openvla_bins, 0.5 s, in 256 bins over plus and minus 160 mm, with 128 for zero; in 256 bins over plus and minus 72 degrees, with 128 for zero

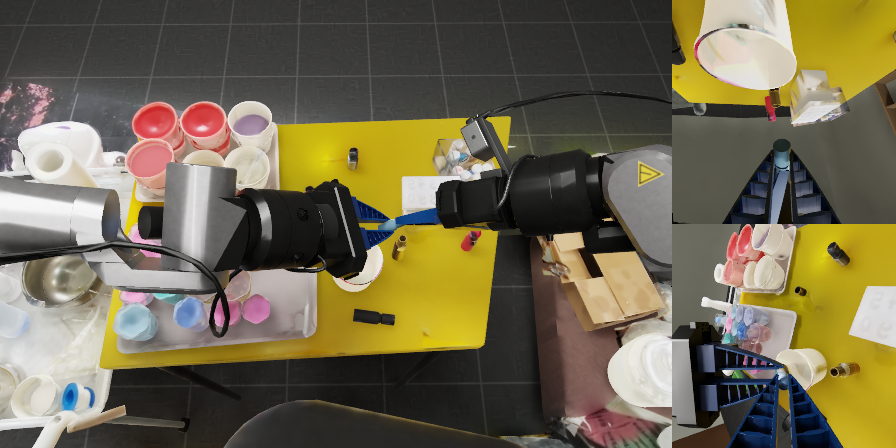R 97 -4 625, -76 12 64, 64 5 76, 8. L 68 3 633, 71 1 71, -26 -93 27, 14. Camera 716, 0 -42 -91

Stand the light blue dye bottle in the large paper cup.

128 128 128 128 128 128 4 115 128 117 128 128 128 79
